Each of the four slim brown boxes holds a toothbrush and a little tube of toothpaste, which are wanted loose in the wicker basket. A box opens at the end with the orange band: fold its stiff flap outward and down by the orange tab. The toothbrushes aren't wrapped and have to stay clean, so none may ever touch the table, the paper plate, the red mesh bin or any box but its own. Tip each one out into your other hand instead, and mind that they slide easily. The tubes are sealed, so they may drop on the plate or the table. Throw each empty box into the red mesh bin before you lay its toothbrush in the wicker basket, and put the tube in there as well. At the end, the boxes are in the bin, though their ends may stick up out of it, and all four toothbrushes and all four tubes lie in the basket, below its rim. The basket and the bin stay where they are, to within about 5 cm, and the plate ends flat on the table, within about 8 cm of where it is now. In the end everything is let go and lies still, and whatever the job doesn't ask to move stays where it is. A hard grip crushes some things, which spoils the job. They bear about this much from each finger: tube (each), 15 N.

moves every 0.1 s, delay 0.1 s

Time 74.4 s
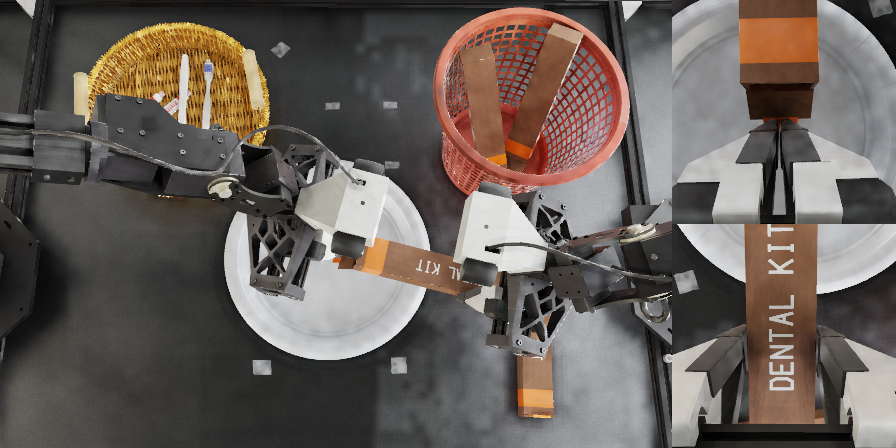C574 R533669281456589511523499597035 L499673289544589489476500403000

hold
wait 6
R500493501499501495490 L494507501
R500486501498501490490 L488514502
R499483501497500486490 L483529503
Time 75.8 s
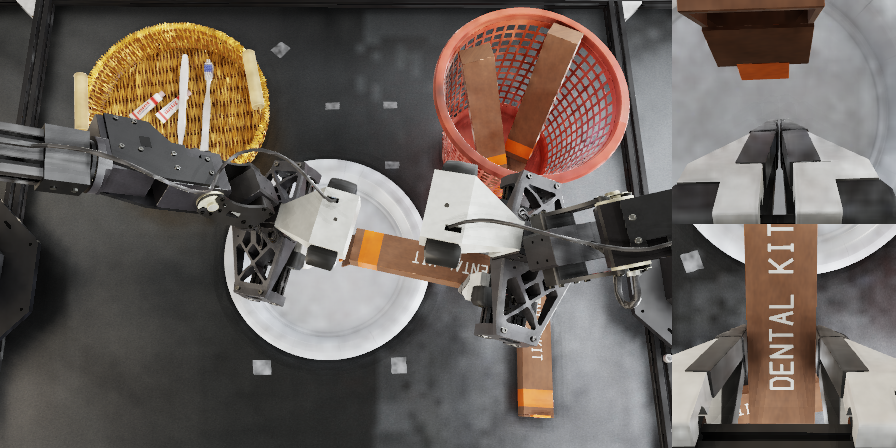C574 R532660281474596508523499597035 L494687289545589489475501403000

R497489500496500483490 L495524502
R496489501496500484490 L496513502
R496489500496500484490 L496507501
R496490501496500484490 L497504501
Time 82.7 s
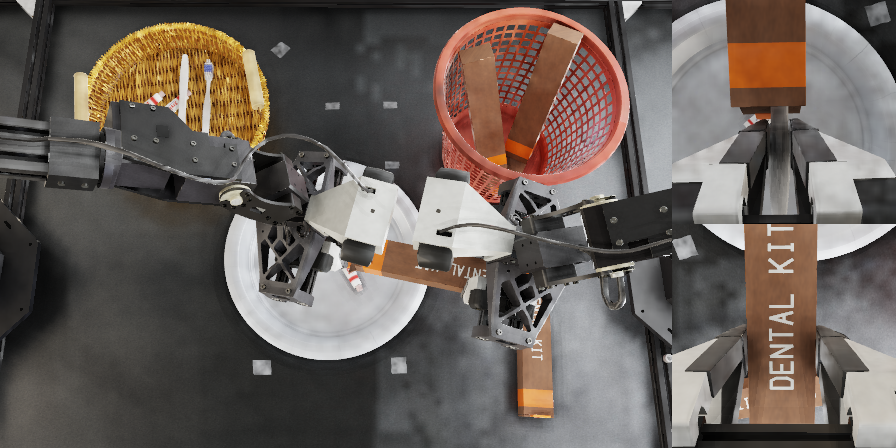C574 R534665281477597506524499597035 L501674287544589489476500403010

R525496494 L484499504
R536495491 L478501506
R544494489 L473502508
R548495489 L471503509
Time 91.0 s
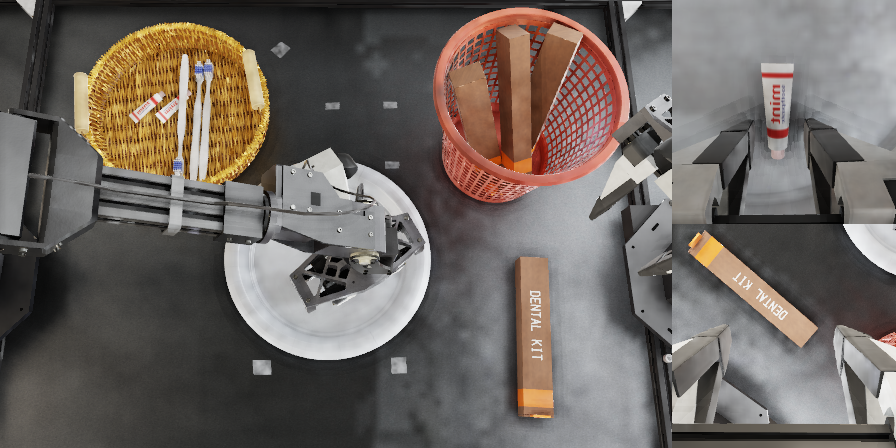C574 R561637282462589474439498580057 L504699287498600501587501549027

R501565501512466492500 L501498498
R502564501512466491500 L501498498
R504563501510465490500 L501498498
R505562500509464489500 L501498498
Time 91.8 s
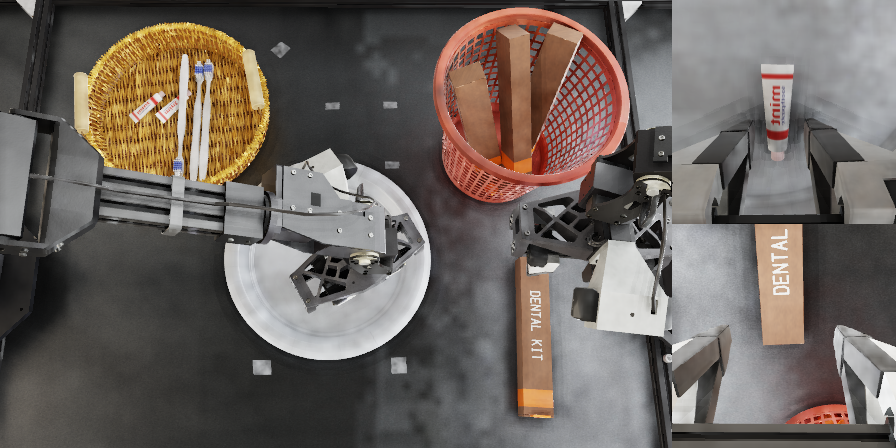C574 R561674283495598480400497509057 L504700287499600501587501549027

R506508500501498497500 L501498498
R507507500500499497500 L501498499
R507506500500499497500 L501498499
R506506500500500497500 L501498499
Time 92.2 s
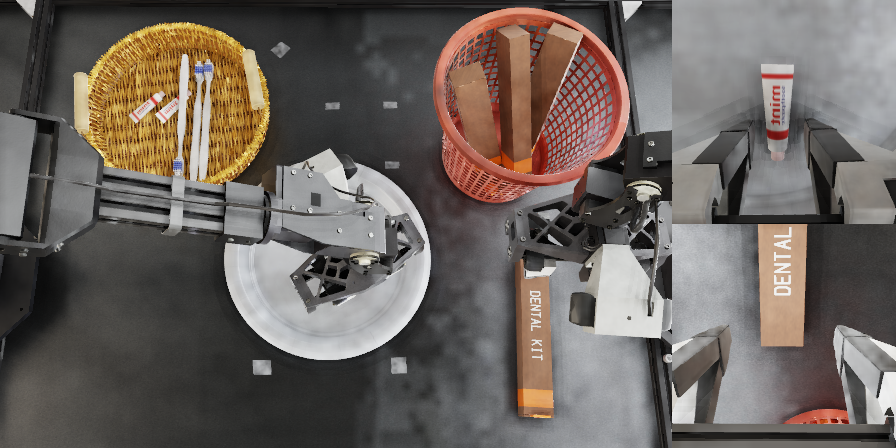C574 R562677283497598481400498504057 L504700287499600501587501549027

R504505500 L501498499
R503503500 L501498499
R502502500 L501498499
L501498499
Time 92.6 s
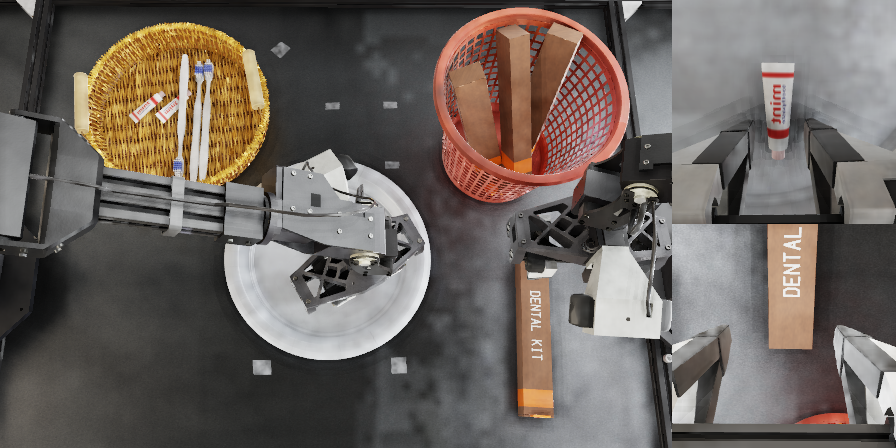C574 R563678283499598481400500504057 L504700287499600501587501549027

L501498502
L501499504
L501499504
L501499502
L501499502
L501499502
L501499502
hold
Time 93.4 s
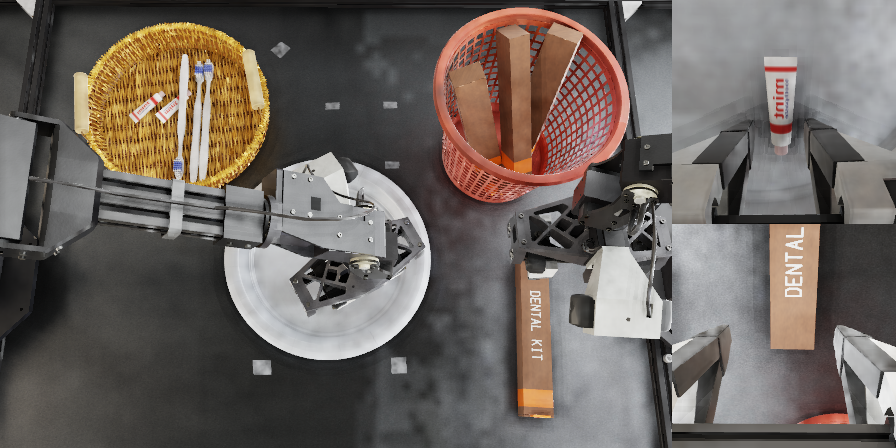C574 R563678283499598481400500504057 L504700286499600501588501548027

hold
hold
hold
R498513499 L500499500499500500481
R496527497500501500500 L500500500499500500481
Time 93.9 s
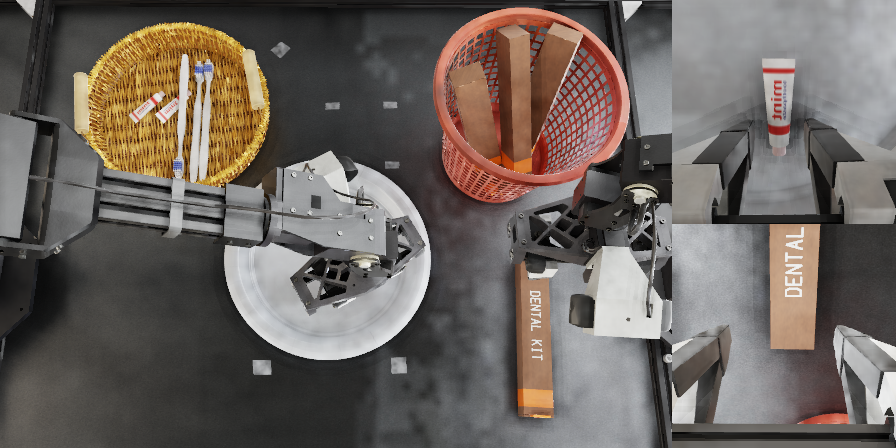C574 R563679283499598481400500504057 L505700287499600501587501549023

R495541493 L500499500500500500490
R495550490
R497542491
R499531493
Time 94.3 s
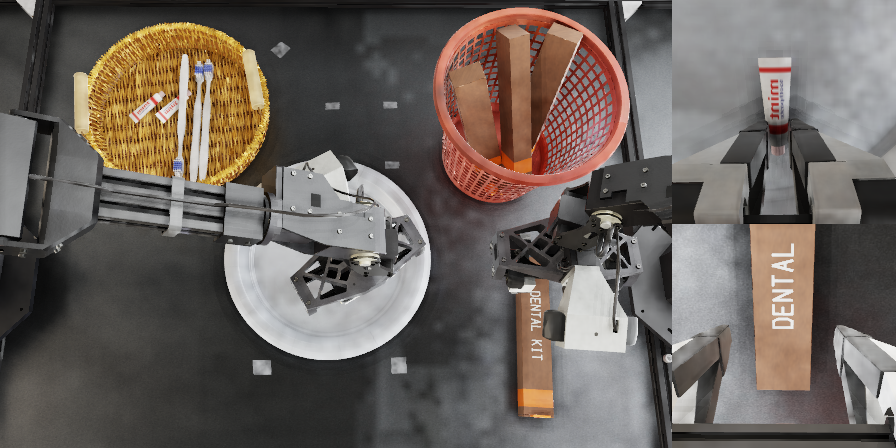C574 R561692281499598481400500505057 L505699287499600500587501549010

R501516496 L498485502
R501506498 L497470503
L484455518500494500500
L472449532500489500500
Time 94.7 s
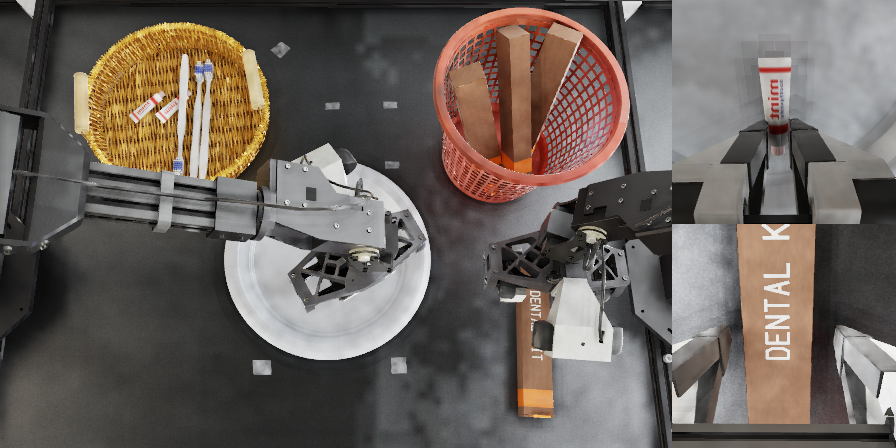C574 R561698280499598481400500506057 L504693287499600500587500550010

L458456547500482499500
L450466554500479499500
L446478555500477500500
L445485554500476500500
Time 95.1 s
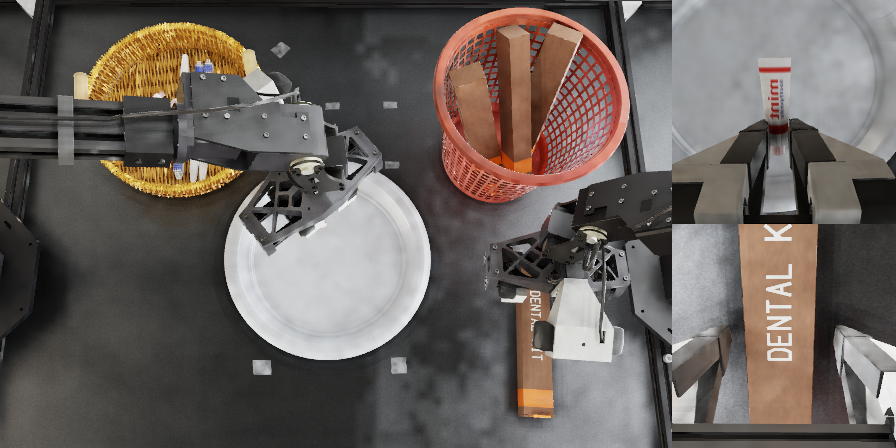C574 R561698280499598481400500505057 L491675303503600501575498566010

L444497555500475502500
L444505554499474503500
L444517554498473504500
L445524552497473505500
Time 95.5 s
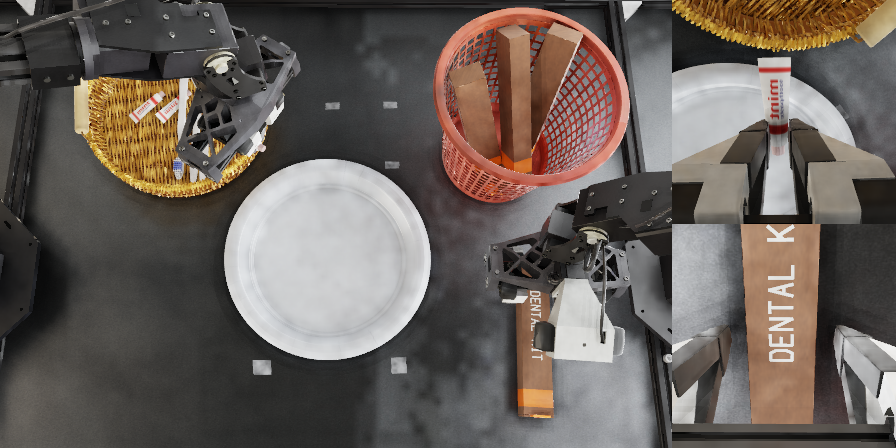C574 R561698280499598481400500505057 L472671323503600502550497586009

L456546541497478504500
L467565529498484503500
L481563512498492503500
L489551500498497504500
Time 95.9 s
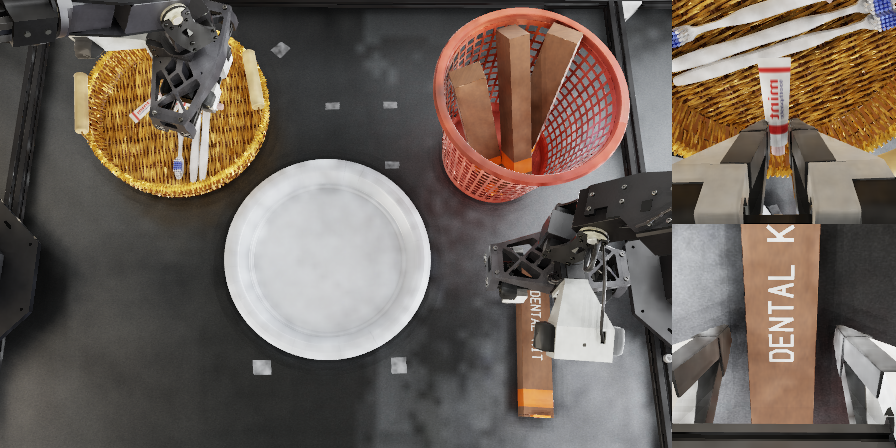C574 R561698280499598481400500505057 L459684339502600502527497596009

L493533495497499504500
L494521495497499503500
L494514495498500503500
L494513494498500503500
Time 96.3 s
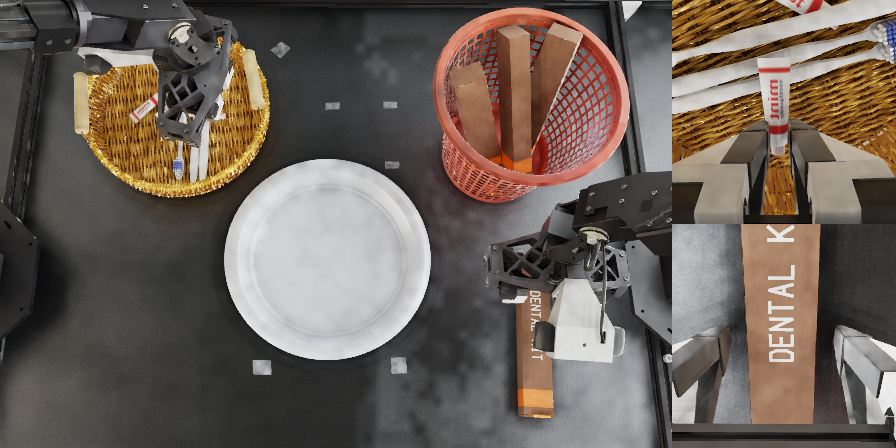C574 R561698280499598481400500505057 L459691340502600502526498597009

L494513494498500503500
L494512494497500504500
L496509496498500503500
L497506497
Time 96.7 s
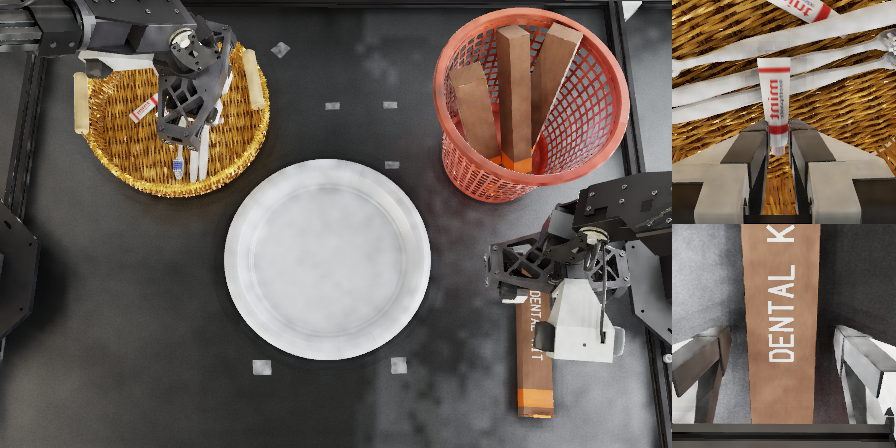C574 R561698280499598481400500505057 L458693339500600501526499597009

L499503498
L499501499
hold
hold
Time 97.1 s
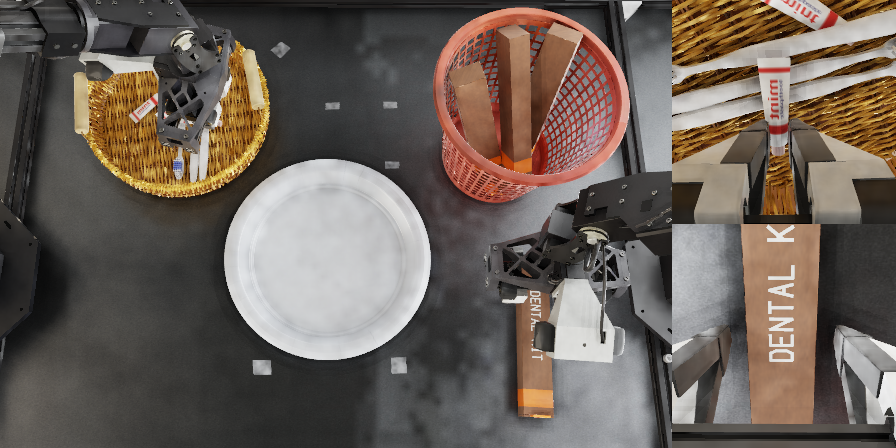C574 R561698280499598481400500505057 L457694339499600500525500597009

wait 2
R500501501500501500460 L500499500500500500518
R501501500500501500460 L500499500500500500518
R500500500500501500460 L500497500500500500511
R501500500500500499467 L500496500
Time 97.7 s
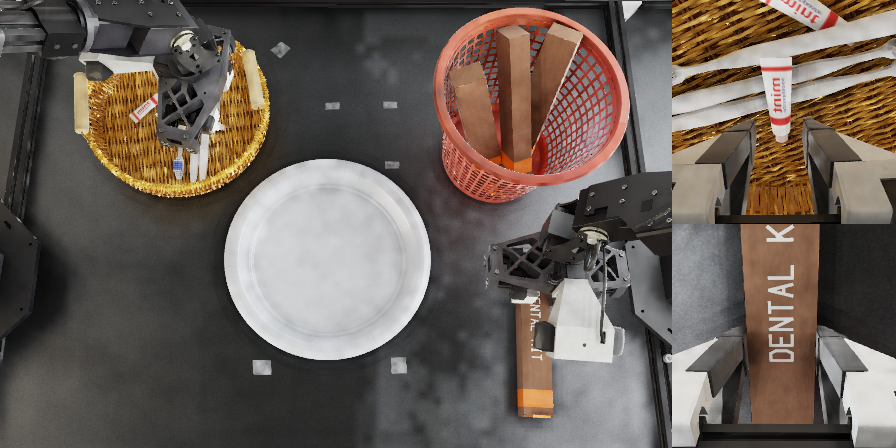C574 R561698280499598481400500505035 L457694339499600500525500597026

R501500500500500499467 L501481499500501499500
R500500500500500500466 L503467498500503499500
R499485499500502500490 L512455493501517496500
R498470498 L519451486502531493500
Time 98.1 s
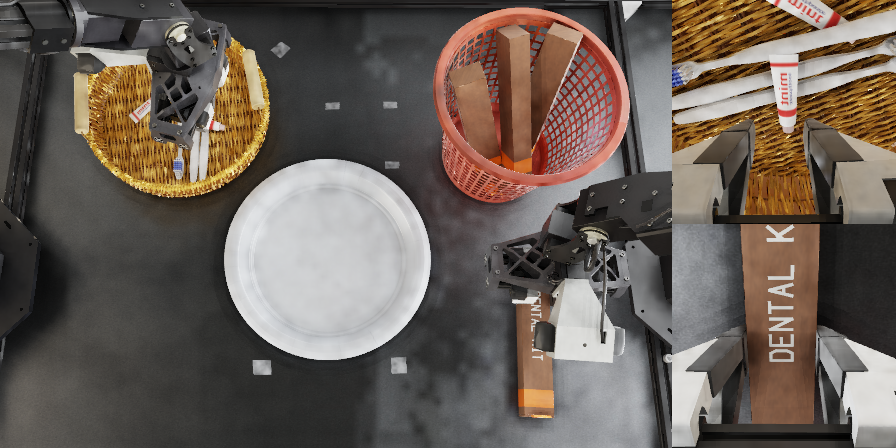C574 R561698280499598481400500506035 L456688338498600499529501596027

R487458488503514501490 L524458481503539491500
R476453479507526501490 L525466479504541491500
R471461475507533503490 L525475479504541491500
R469471477506536505490 L525478478505541491500
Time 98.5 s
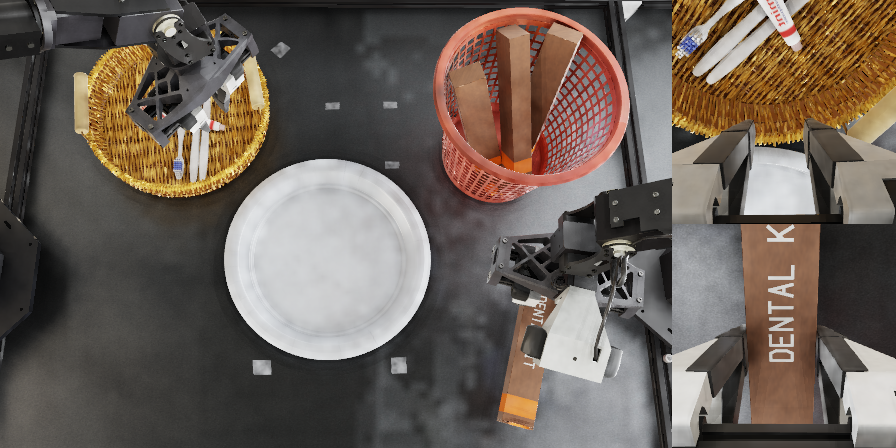C574 R558685275496599487405501530035 L462676331506600500570495571027

R471478488503539506490 L526480479505541490500
R472480496501540507490 L526481479506541490500
R474481505500541508490 L526482479507541490500
R475481509499541509490 L526482479508541490500
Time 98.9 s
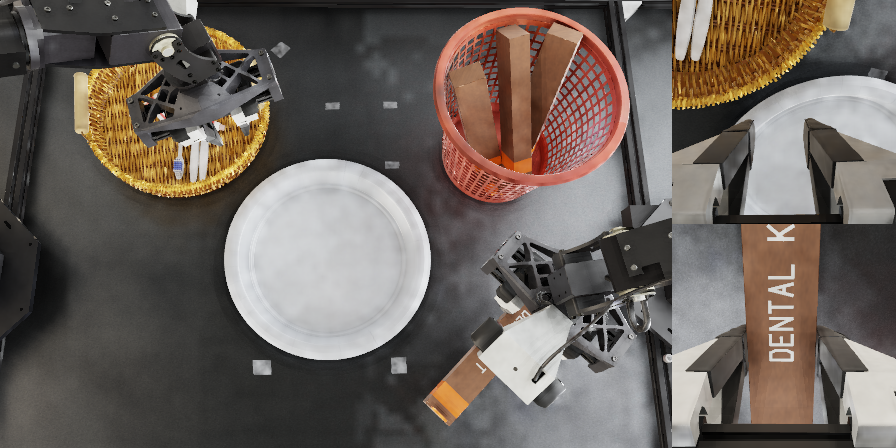C574 R551679271489599495428496569035 L469672324514599500594487532027

R477481513498540509490 L527481478508541489500
R477481517497540510490 L527480478509541489500
R478481520496541511490 L527480478510540489500
R478481524496542511490 L528479478510540488500
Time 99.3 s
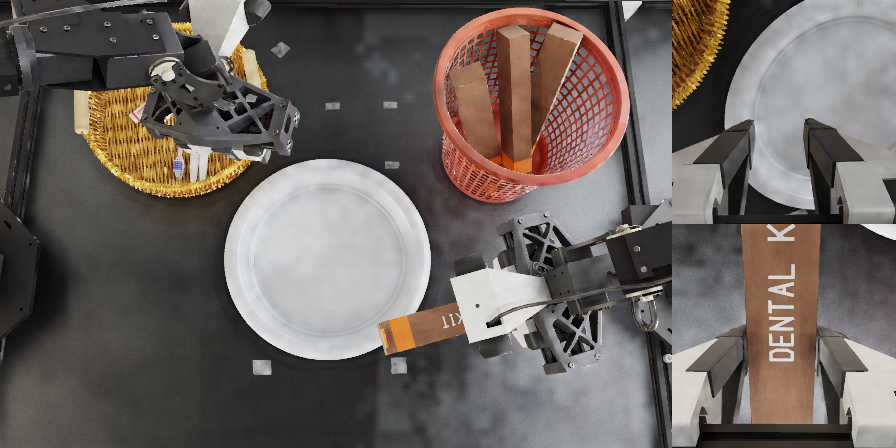C574 R544675275480598502480494598035 L476667314524597498593476472027

R480483521496534510490 L529479478511540488500
R483485517497526508490 L528479478511540488500
R487489510499514506490 L528478477512540487500
R490491506500506505490 L528478477512539487500
